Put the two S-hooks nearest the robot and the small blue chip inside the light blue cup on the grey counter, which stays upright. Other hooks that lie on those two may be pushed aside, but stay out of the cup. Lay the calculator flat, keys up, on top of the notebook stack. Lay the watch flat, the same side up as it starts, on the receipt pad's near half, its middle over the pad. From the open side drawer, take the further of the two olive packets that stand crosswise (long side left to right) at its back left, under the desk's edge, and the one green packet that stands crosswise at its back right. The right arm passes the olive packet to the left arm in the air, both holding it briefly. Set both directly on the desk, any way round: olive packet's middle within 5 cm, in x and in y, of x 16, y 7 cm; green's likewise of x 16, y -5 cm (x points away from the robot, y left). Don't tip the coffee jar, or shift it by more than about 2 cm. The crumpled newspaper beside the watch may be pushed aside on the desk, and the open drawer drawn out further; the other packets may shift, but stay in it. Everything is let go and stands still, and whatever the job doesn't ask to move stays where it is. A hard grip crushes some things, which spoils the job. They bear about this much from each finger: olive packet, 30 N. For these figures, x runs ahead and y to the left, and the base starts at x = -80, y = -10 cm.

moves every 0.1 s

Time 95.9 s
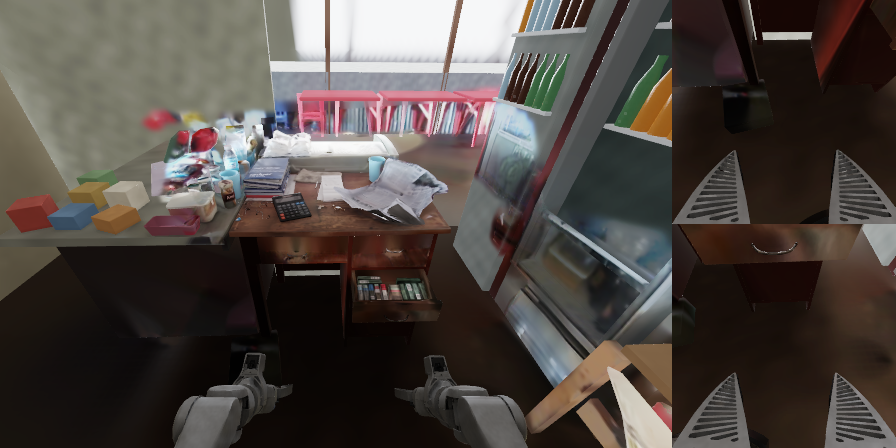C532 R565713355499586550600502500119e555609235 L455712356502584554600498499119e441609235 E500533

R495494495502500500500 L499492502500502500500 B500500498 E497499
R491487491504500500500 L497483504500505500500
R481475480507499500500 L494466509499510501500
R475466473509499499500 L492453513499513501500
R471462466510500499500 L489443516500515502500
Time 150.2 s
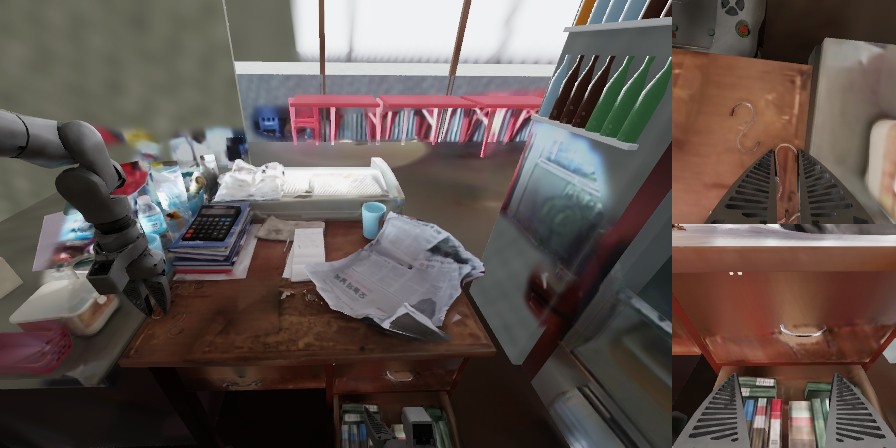C533 R535674324498562578600500502119e547583181 L392638360500600499401500487028e407503302 E500533

L504492483
L505486483
L504470490500495499500
L503456498500490498500
L498457505498478497500
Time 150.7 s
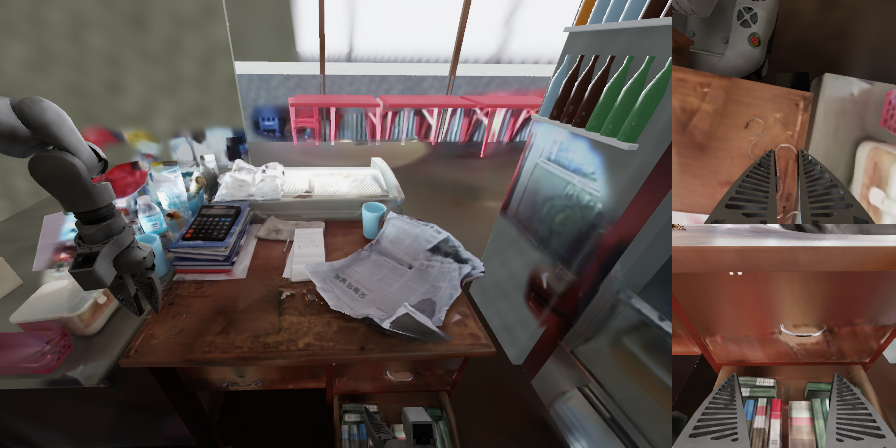C533 R535674324498562578600500502119e547583181 L394629354502600498402501479028e403496294 E500533

L495465510497468497500
L491470513497465498500e503502504
L492471516498463498500e494503497
L492475511497461496500
L491475510497462496500
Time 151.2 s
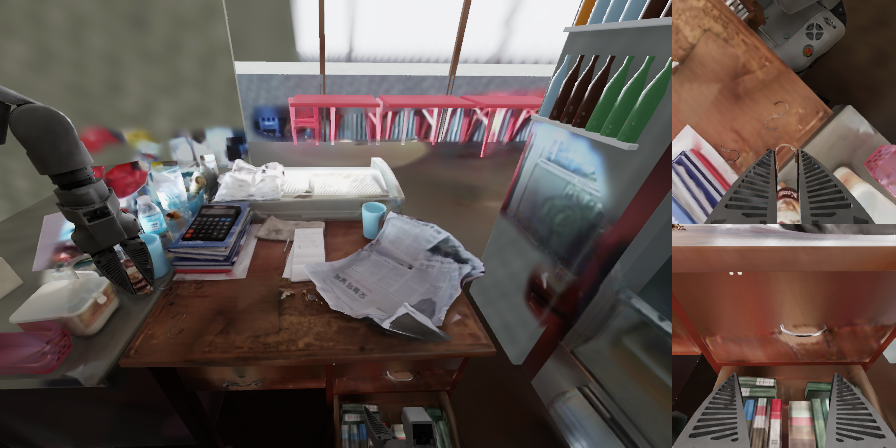C533 R535674324498562578600500502119e547583181 L392613359512599496437505422028e404495295 E500533

L492474512497464496500e487497486
L494475512497464496500e484497482
L494480510497463494500
L494479513498464494500
L491480519499464493500
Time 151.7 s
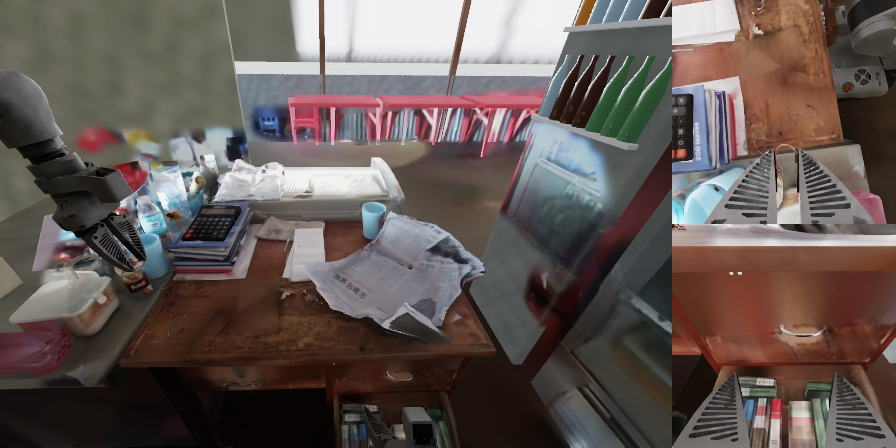C533 R535674324498562578600500502119e547583181 L390602365522598502496503400028e400494289 E500533

L488483523500464491500e490505492
L485488530503465489500e488512495
L480498529503465487500
L479501537506466486500
L477504542508467485500
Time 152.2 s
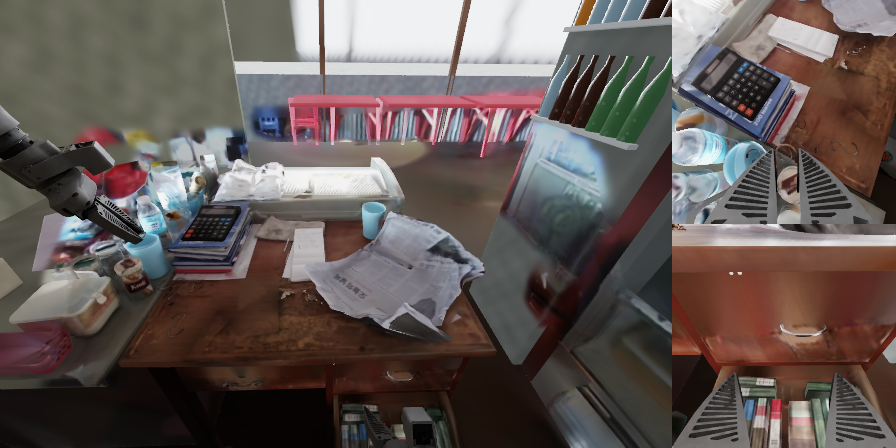C533 R535674324498562578600500502119e547583181 L383596384535589528555505417028e397499289 E500533

L477506539508469485500
L476507537507471486500
L483506526505478490500
L487507515503486494500e494509497
L497502507501494496500
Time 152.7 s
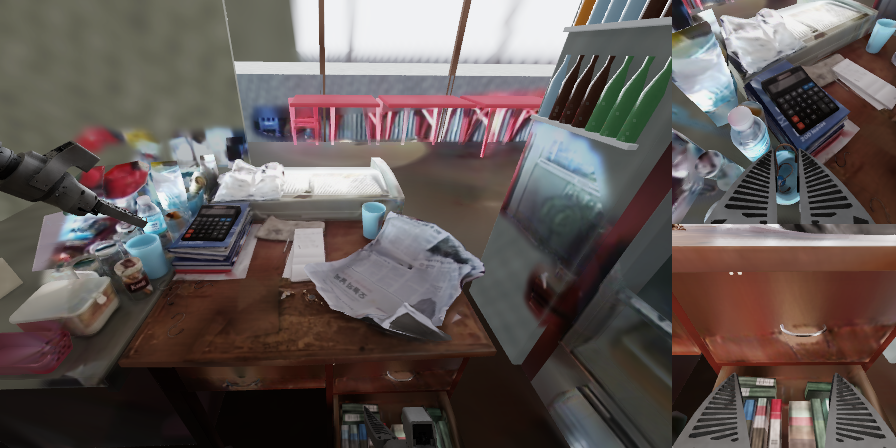C533 R535674324498562578600500502119e547583181 L375597399535579551582501443028e394505289 E500533

L499503501
hold
hold
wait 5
L500508500
L500515499
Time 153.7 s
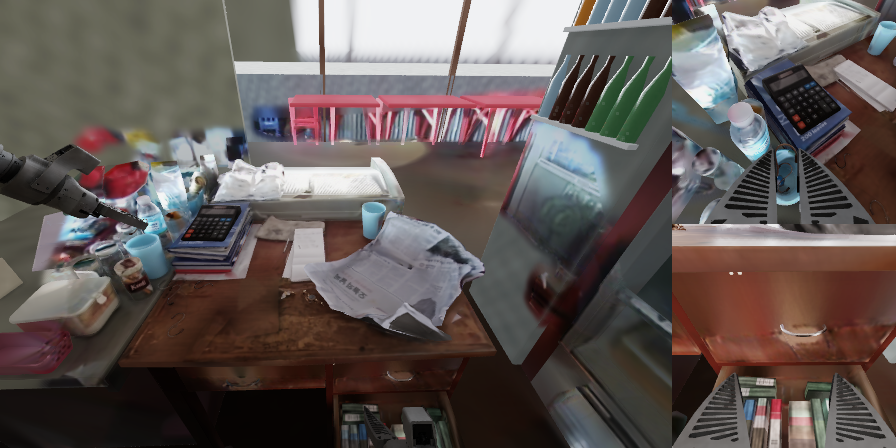C533 R535674324498562578600500502119e547583181 L375600399535579551583499445028e394507290 E500533

L499521499
L501522500
L501523500
L500523500
L499520500
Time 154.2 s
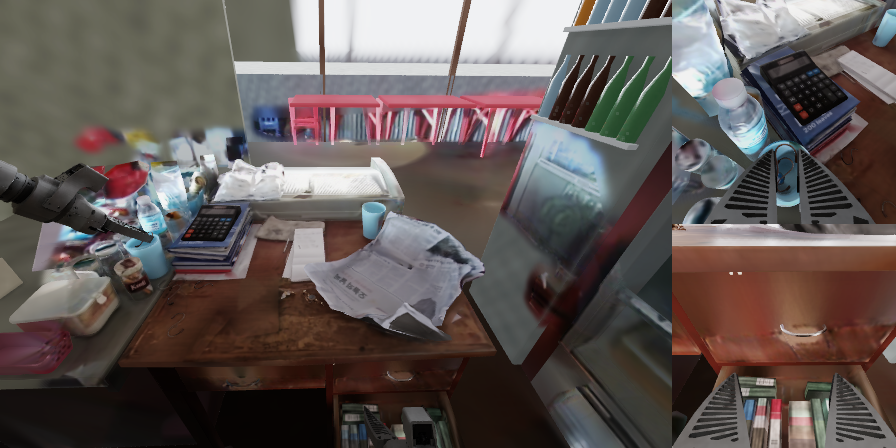C533 R535674324498562578600500502119e547583181 L375610398535579551583499444028e394512291 E500533

L499518500e497509500
L499510501e497505498
L496509496
L497504497500499501514
L498502499500500501507
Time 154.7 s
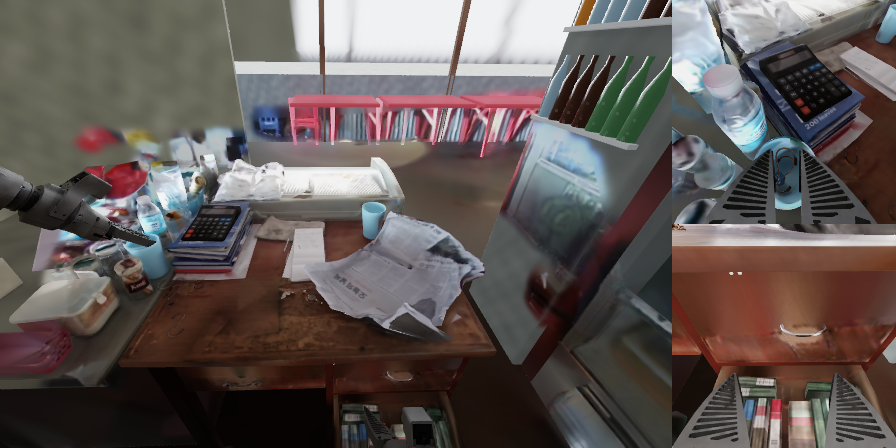C533 R535674324498562578600500502119e547583181 L375613399535578552583499445035e393514291 E500533

Le502498502
hold
L501498502
hold
hold
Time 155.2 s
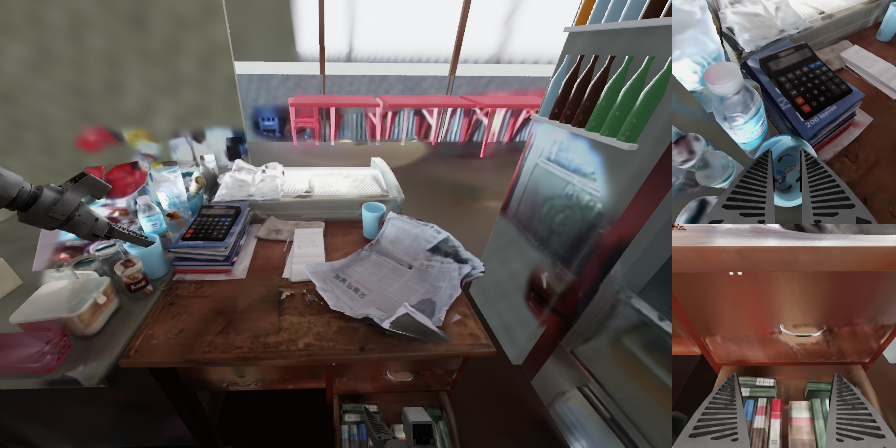C533 R535674324498562578600500502119e547583181 L374613398535579551583499444035e393514292 E500533

hold
hold
hold
hold
L501492500
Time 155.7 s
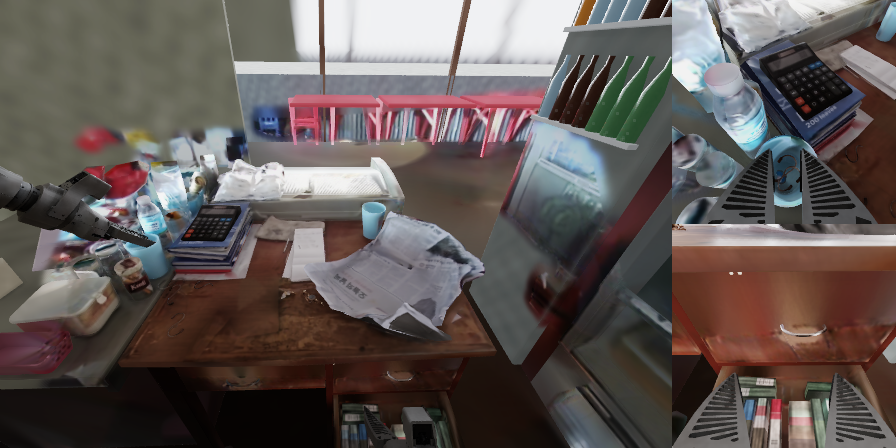C533 R535674324498562578600500502119e547583181 L374613398535579551583500444035e393514292 E500533

L500483500
L508474496500503500500
L518469492500507500500
L541477488500515499500
L558489483500521499500
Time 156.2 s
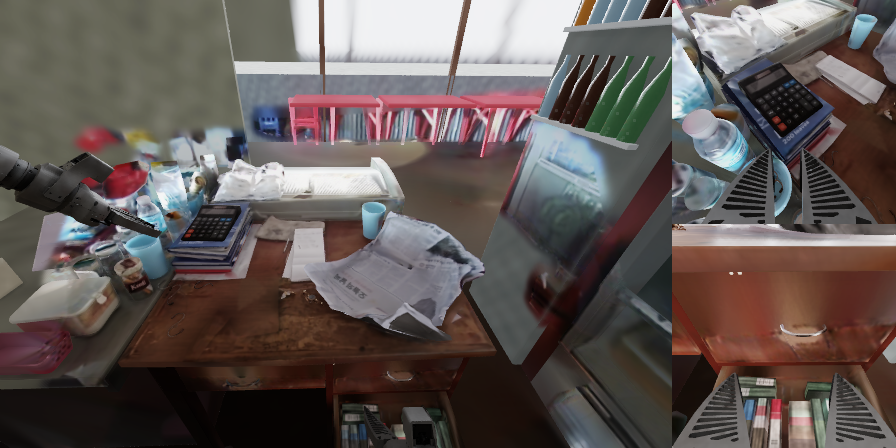C533 R535674324498562578600500502119e547583181 L387602395543578546574499432035e392507287 E500533

L566499480500524500500
L567501480501524499500
L567506481501523499500e499503501
L566511481500522500500
L565521478499521500500
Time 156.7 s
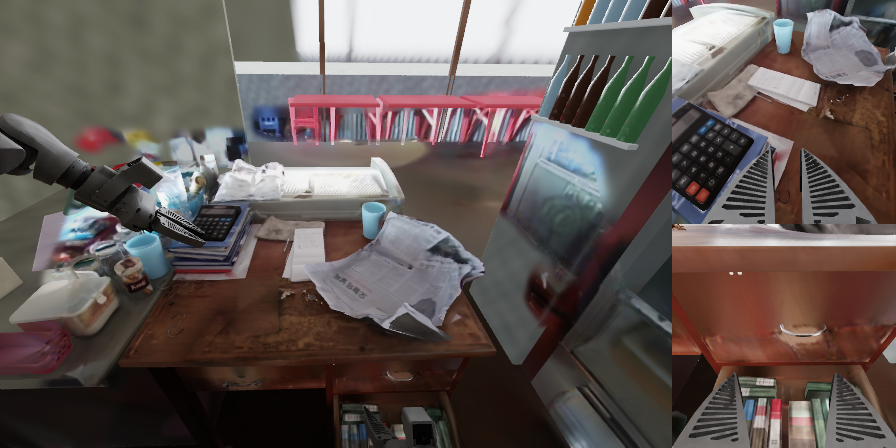C533 R535674324498562578600500502119e547583181 L420604387558577527542500409035e393506288 E500533

L565523480499520500500
L566523482499520500500
L565524482499520500500
L565525481500519500504e516513522
L565525481500519500500e518515523
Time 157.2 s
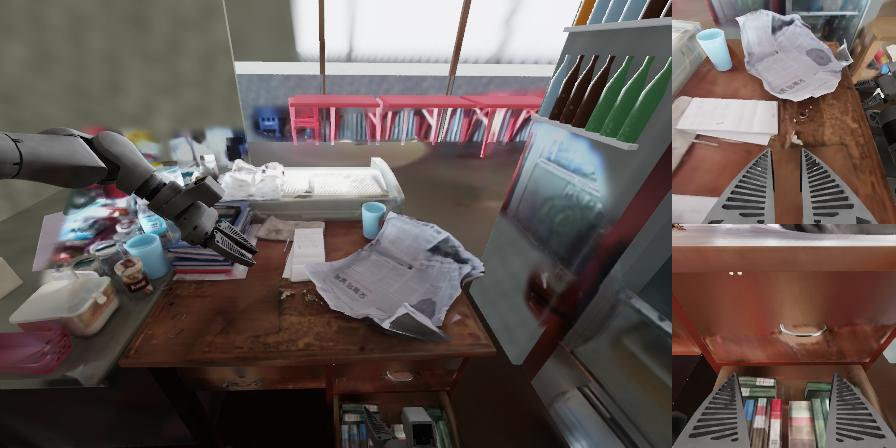C533 R535675324498562578600500502119e547583181 L453613380564576507509501400037e400509298 E500533

L557525480498517500500
L550524482498516500500
L535517488499511500500
L524512492499507500500
L510506496500503500500
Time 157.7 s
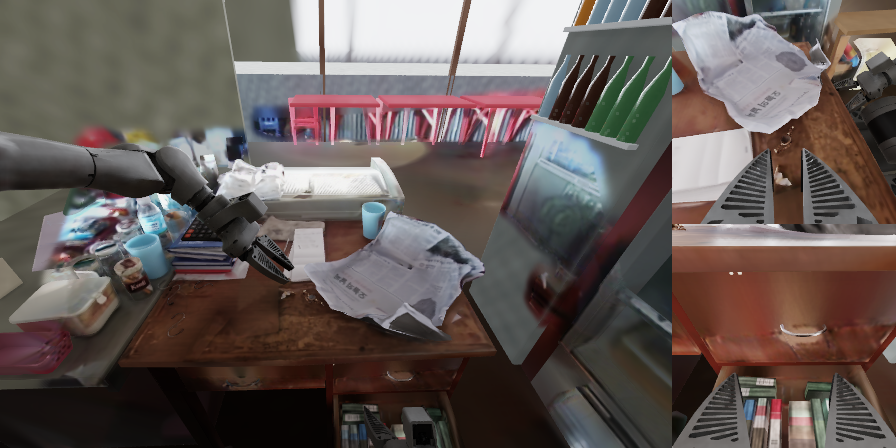C533 R535675324498562578600500502119e547583181 L472620374565576493489500401038e408514306 E500533

L503504498
L499503499
L499503499
L498503499
L498502499
L499502499
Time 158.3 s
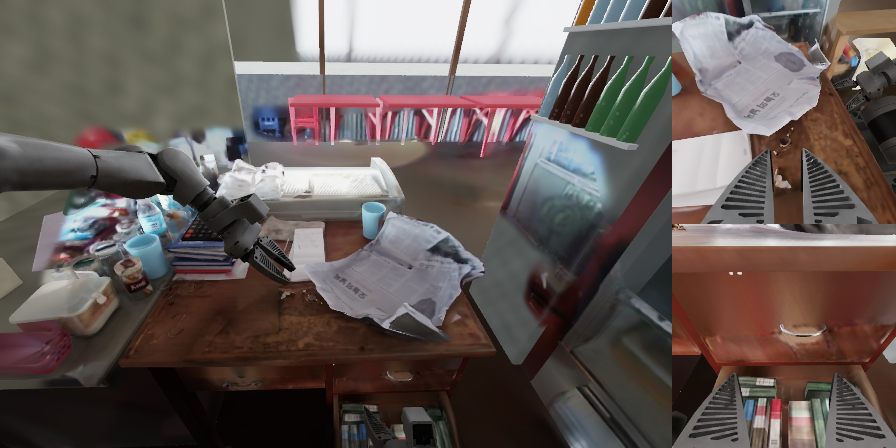C533 R535675324498562578600500502119e547583181 L473620374565576493489500401038e408514306 E500533

hold
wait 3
L505506499
L511512499
L519521497
L524527495
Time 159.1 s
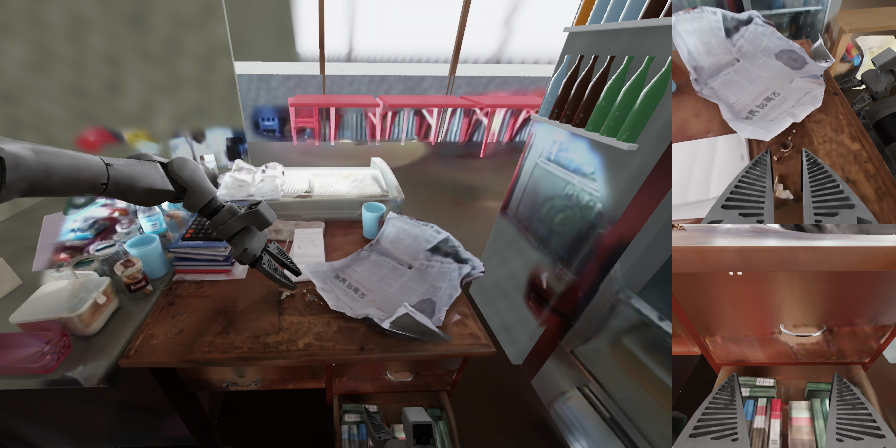C533 R535675324498562578600500502119e547583181 L478626374565576494489501401038e410516308 E500533

L524528494
L521526494
L515519496
L511513497
L507509499
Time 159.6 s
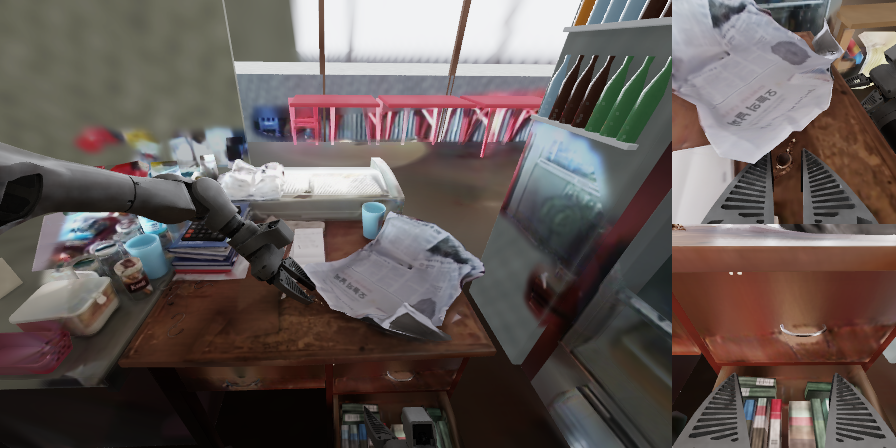C533 R535675324498562578600500502119e547583181 L486635372565576493489500401038e414521311 E500533

L506508500
L503505501
L500502501
L499500502500500501495
L499500502500500501495
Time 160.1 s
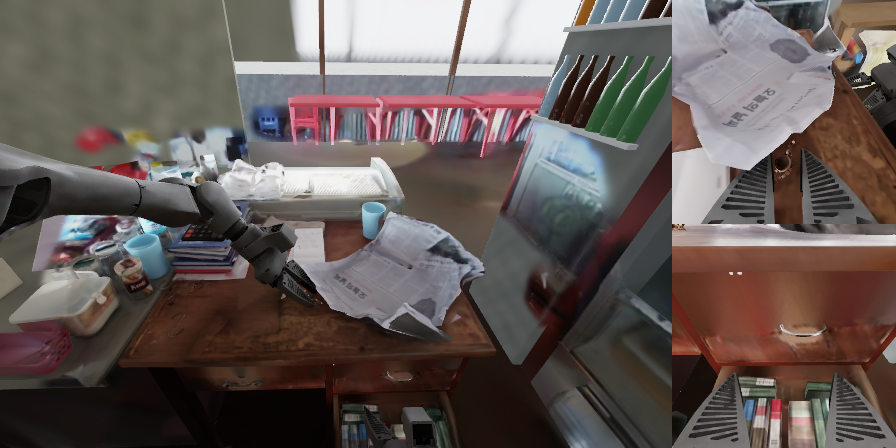C533 R535675324498562578600500502119e547583181 L487637371565576492488500401035e415522312 E500533

L499499502500500501494
L499499502500500500494
L499499502500500500494
L501499501500500500494
L501500499500500500494
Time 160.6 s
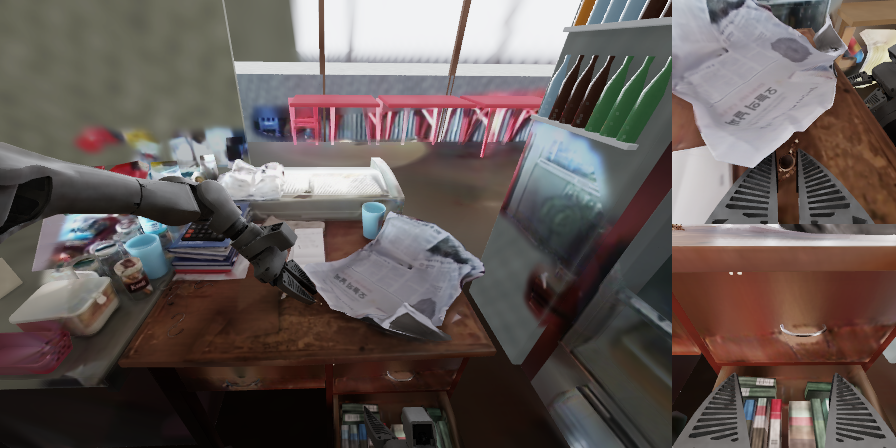C533 R535675324498562578600500502119e547583181 L487637372564576493488500401025e415521312 E500533

L501500500500500500494
L500500500500500500495
L500500500500500500494
L500500500500500500507
hold
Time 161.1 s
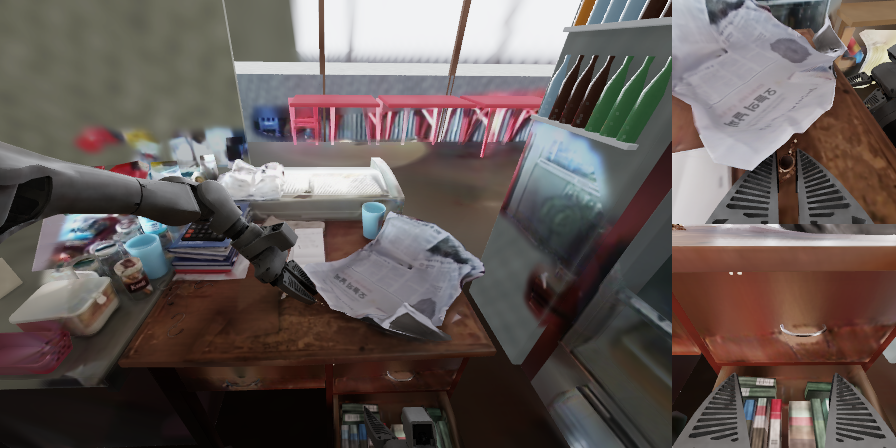C533 R535675324498562578600500502119e547583181 L487637372564576492488500401023e415521312 E500533

hold
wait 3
L494495501
L489489502500498500500
L476482507500492500500
L467478511500487500500
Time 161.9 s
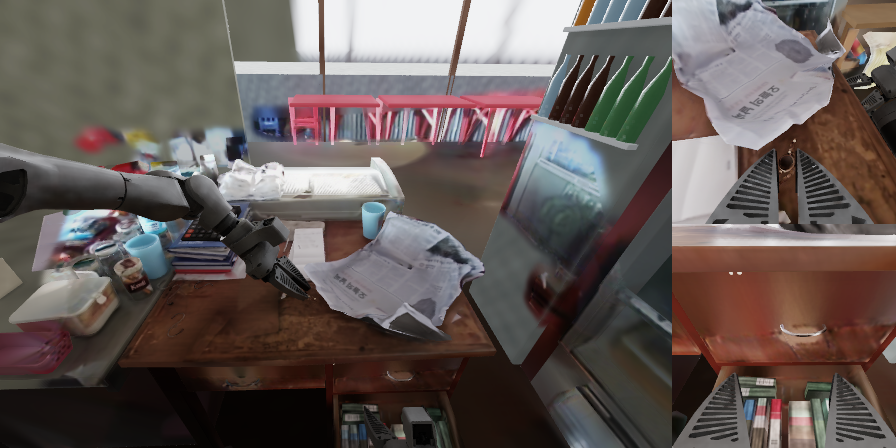C533 R535675324498562578600500502119e547583181 L481633373564577496495500400023e411518309 E500533

L472480529500479500500
L481483543500472499500
L493491549500472500500e491497493
L501496550500475500500
L512509539499485500500
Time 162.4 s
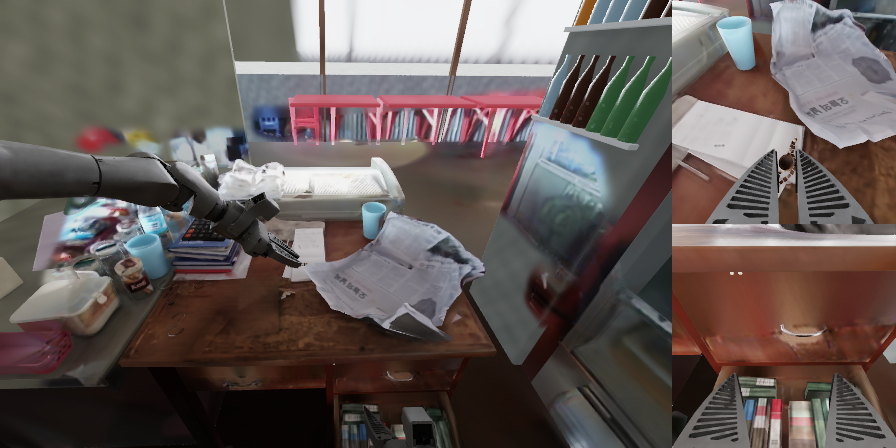C533 R535675324498562578600500502119e547583181 L475626396560576525537501407023e406515305 E500533

L521515532498494500500
L521515523
L516517513
L509515505
L506512501
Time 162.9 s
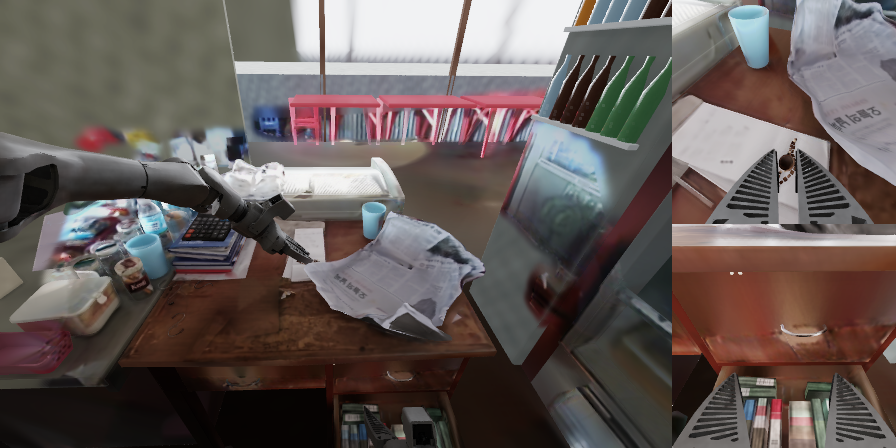C533 R535675324498562578600500502119e547583181 L481633405559577526540500408023e416520312 E500533

L503507499
L502502500
hold
L502500500
L503500499
L503500499
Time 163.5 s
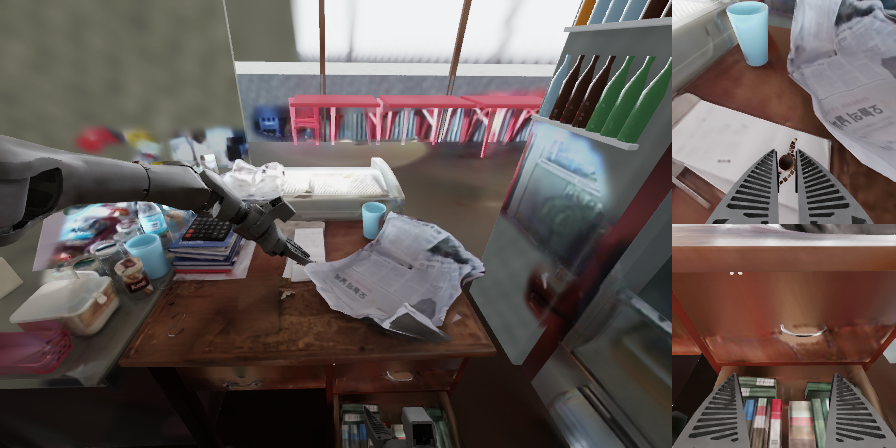C533 R535675324498562578600500502119e547583181 L482634405559577525540500408023e417521313 E500533

L502500500
hold
hold
hold
hold
L500500500500500500514
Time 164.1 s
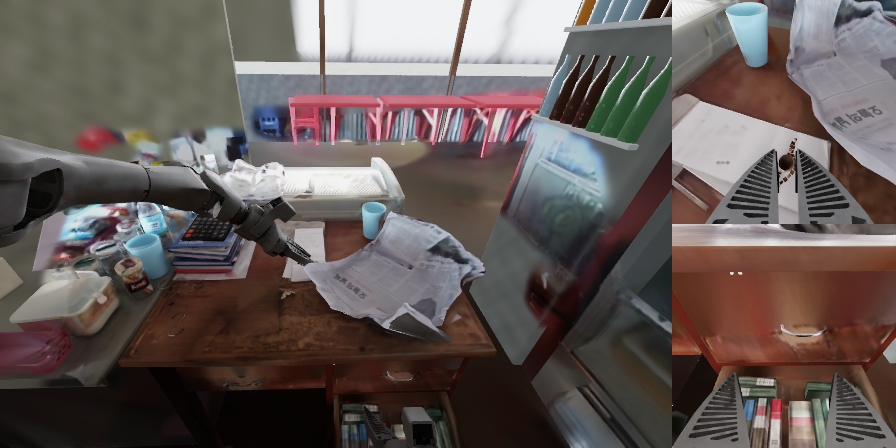C533 R535675324498562578600500502119e547583181 L482634405560576525540500408025e416521313 E500533

L500500500500500500513
L500500500500500500508
hold
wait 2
L496492498
L491484496
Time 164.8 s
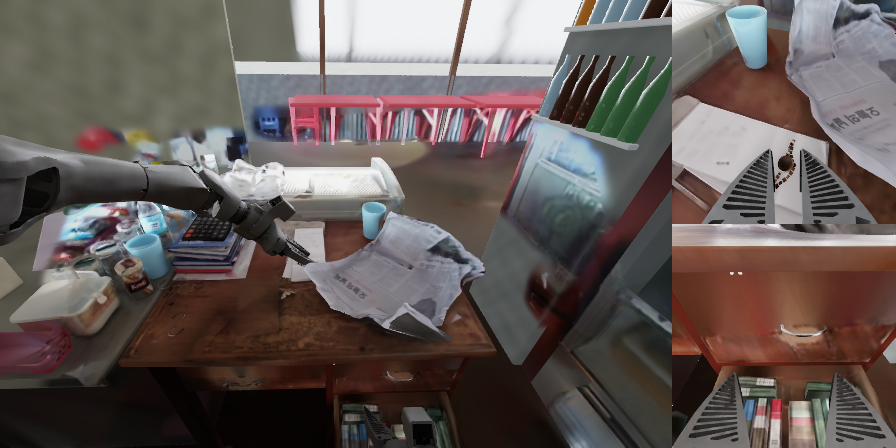C533 R535675324498562578600500502119e547583181 L482632404560576525540499408034e414520310 E500533

L484473487504500498500
L479467479508499496500
L475461468515497490500
L473459460520497485500
L471464457524496480511
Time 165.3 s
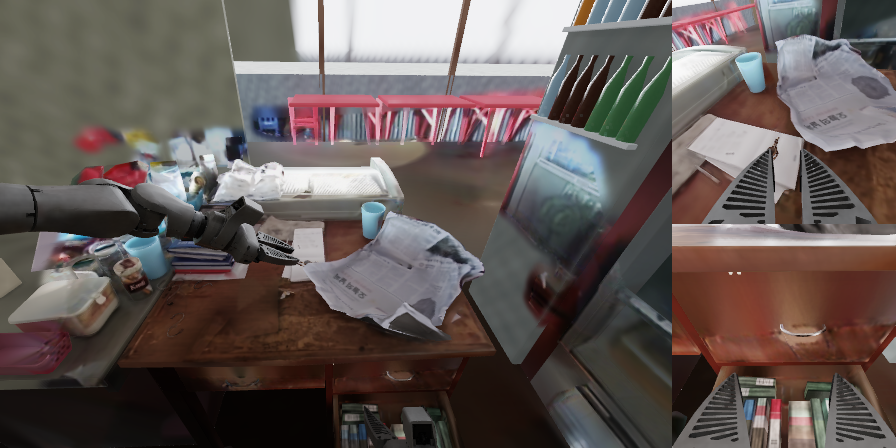C533 R535675324498562578600500502119e547583181 L474618391568563539541511410034e392517290 E500533

L470470459526495479511e456540422
L474483466520496483510
L480495474513497488505
L490501487506499495500
L496500496
